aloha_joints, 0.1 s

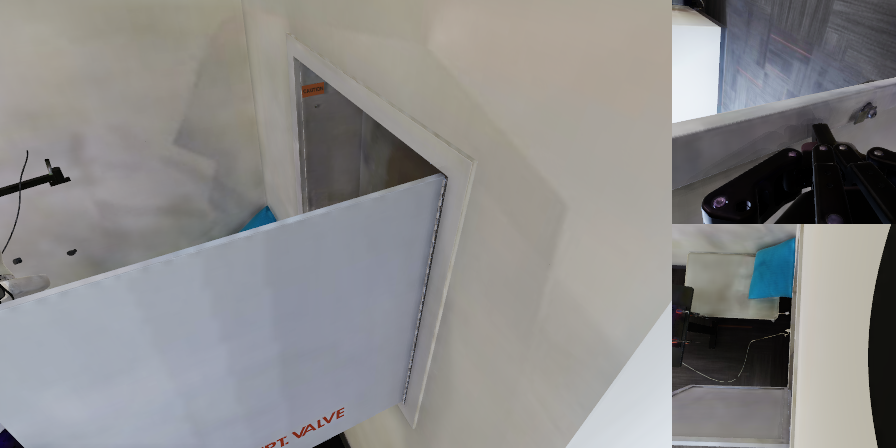R joints 2 -45 -35 -145 -76 127 -16, 340 -383 448, 24 -73 -63, -23 59 -77, 0. Camera 607 -812 1042, 29 73 -62, 93 -37 0
[0.037, -0.790, -0.603, -2.536, -1.320, 2.214, -0.271, 0.00]

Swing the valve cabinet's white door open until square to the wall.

[0.039, -0.794, -0.624, -2.538, -1.319, 2.247, -0.268, 0.00]
